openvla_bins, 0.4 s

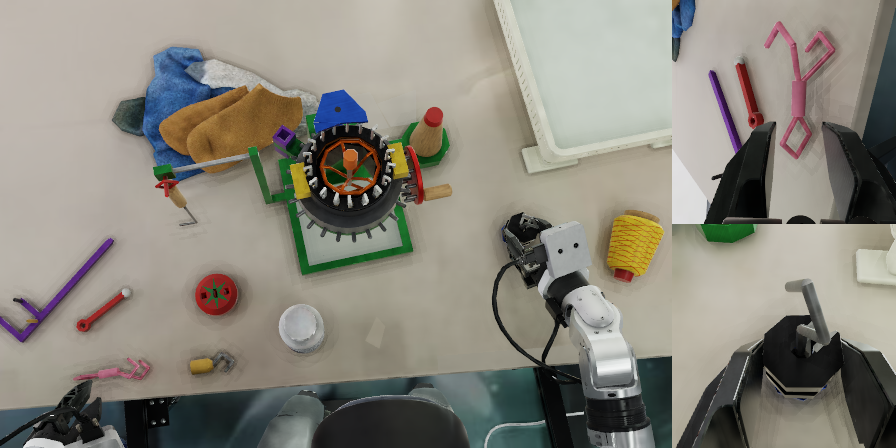R 253 9 922, -30 -65 70, 94 -33 9, 40. L -305 214 854, 20 -53 82, 18 84 51, 26. Camera 927, 0 -26 -96

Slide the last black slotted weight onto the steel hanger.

128 128 128 128 128 128 0 128 128 128 128 128 128 85
